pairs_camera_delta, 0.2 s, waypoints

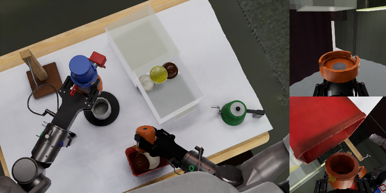R 4 103 1076, -73 -43 53, -67 29 -68, 52. L -145 -43 998, 45 -86 23, -89 -44 11, 48. Camera 1214, 0 -26 -97

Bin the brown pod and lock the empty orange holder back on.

R: position x=+0 y=+0 z=+1 rotation rx=-25.3 ry=-14.6 rz=+18.3 grip=-14 | L: position x=+0 y=+8 z=+29 rotation rx=+0.2 ry=+0.3 rz=+0.4 grip=-14
